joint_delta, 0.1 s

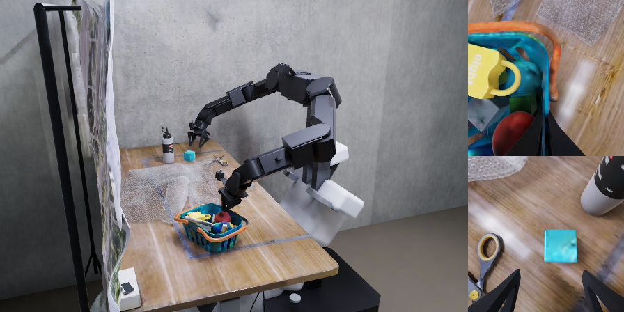R joints -15 69 32 -72 -57 41 28, 390 -474 80, 45 36 -82, 60 -80 -2, 69. L joints 61 -55 -77 63 46 -51 -26, 499 359 103, 28 -37 -88, -91 -41 -12, 5. Camera 947 1686 824, -32 -88 -34, -94 34 0

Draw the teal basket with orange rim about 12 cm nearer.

R548563485418463460495501 L481459501556507515498495
